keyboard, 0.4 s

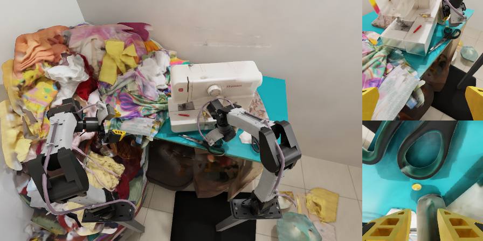R 236 831 475, 27 95 18, -50 -3 87, 26. L -239 670 432, 83 45 33, 38 -1 -93, 92. Camera 888, 1 83 56, 100 -2 0

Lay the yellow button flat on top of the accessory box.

R> x1
